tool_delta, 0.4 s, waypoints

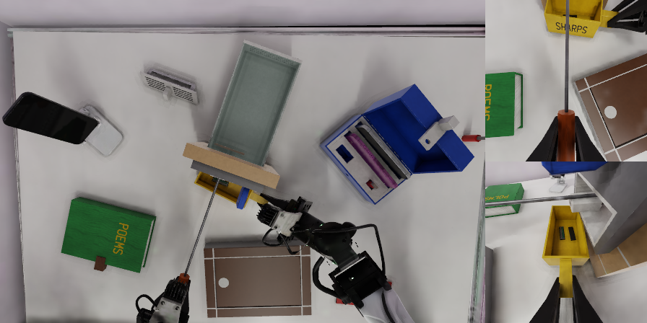R 36 565 -138, -77 52 38, 46 1 89, 16. L -140 508 -304, 18 85 50, 94 0 -34, 21. Camera 599, -2 100 -8, 100 2 0

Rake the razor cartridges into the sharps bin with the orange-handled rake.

R500500500500500500484 L507500500500505501489
